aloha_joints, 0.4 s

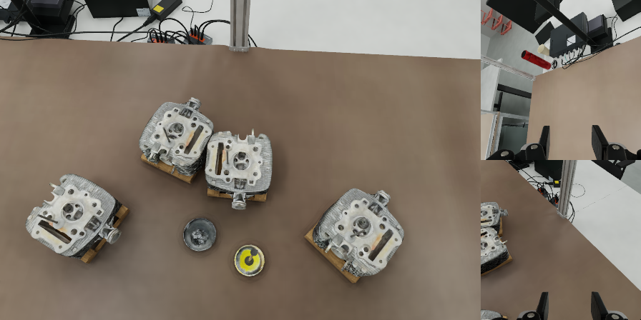R joints 96 -76 113 -59 153 3, 566 -493 550, 49 47 -74, 77 -63 10, 43. L joints -63 -132 -132 -35 -77 -29, 560 459 535, 50 59 -64, 2 -74 -67, 44. Camera 210 -29 846, 40 -1 -92, 4 -100 3
[-1.091, -2.301, -2.300, -0.611, -1.352, -0.511, 0.50, 1.682, -1.320, 1.979, -1.022, 2.671, 0.057, 0.49]

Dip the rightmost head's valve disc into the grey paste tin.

[-1.014, -2.329, -2.208, -0.781, -1.393, -0.466, 0.50, 1.682, -1.320, 1.979, -1.025, 2.669, 0.055, 0.50]
